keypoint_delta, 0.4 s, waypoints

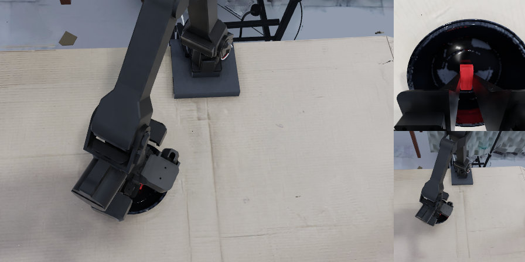R -69 793 268, 0 100 2, -38 2 -92, 15. Camera 816, 6 90 42, 100 -7 0

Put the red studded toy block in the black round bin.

R500502500508500519492500480
